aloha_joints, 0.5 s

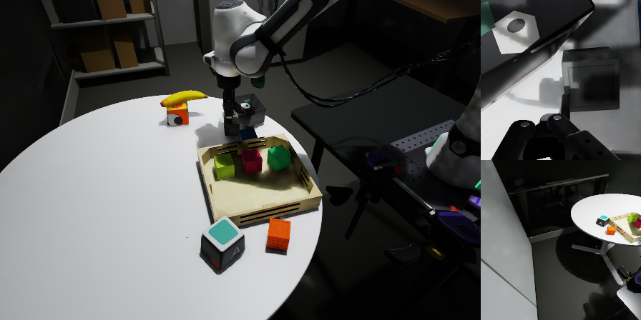R joints -37 38 -7 -101 3 139 -18, 483 -476 80, 0 0 -100, 43 91 0, 71. Camera 801 263 653, -31 -65 -70, -90 44 0
[-0.644, 0.666, -0.127, -1.755, 0.055, 2.434, -0.321, 0.82]

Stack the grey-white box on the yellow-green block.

[-0.674, 0.678, -0.114, -1.740, 0.048, 2.434, -0.401, 0.82]
